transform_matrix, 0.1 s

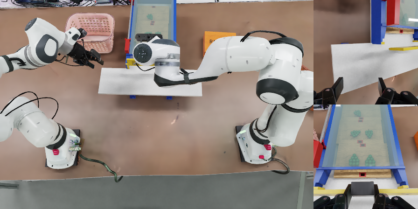R 358 24 279, 52 -6 -85, -6 -100 3, 41. L 328 300 268, -3 -53 -85, -5 -85 53, 66. Camera -304 -4 1267, 38 1 -93, -2 -100 -1
right matrix: 0.854 -0.065 0.516 0.358 -0.042 -0.998 -0.056 0.024 0.519 0.026 -0.855 0.279; gripper: 0.041
left matrix: 0.998 -0.048 -0.027 0.328 -0.055 -0.846 -0.530 0.300 0.003 0.530 -0.848 0.268; gripper: 0.066

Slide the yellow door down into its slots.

right matrix: 0.837 -0.047 0.545 0.369 -0.043 -0.999 -0.021 0.035 0.545 -0.006 -0.838 0.278; gripper: 0.001
left gripper: 0.065
